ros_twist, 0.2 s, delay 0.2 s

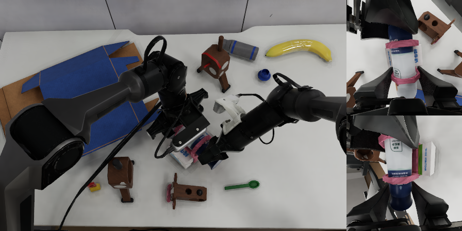R 216 -64 89, -28 67 -69, 50 -52 -70, 49. L 280 -1 92, -15 -12 -98, -64 77 0, 60. Camera -11 -21 851, 40 5 -92, 1 -100 -5

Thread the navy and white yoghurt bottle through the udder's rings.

right_twist: {linear: {x: -0.003, y: 0.002, z: 0.000}, angular: {x: 0.00, y: 0.02, z: 0.01}}
right_gripper: {position: 0.007}
left_twist: {linear: {x: 0.002, y: -0.001, z: 0.001}, angular: {x: 0.00, y: 0.00, z: 0.00}}
left_gripper: {position: 0.019}
